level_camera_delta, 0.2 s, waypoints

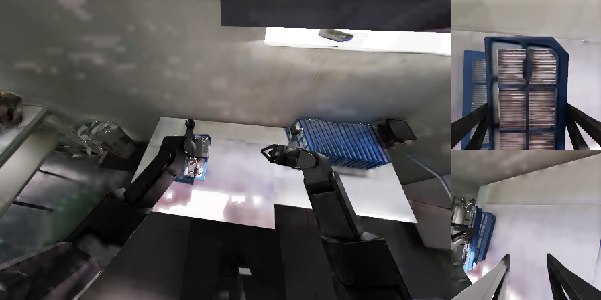R 149 496 254, -57 63 53, 79 60 14, 43. L -127 530 283, 20 91 37, 98 -17 -12, 86. Base. Camera 634, -3 88 47, 100 3 0

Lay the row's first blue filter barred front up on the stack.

R519501506500501491501 L482506499499502507487 B500500500
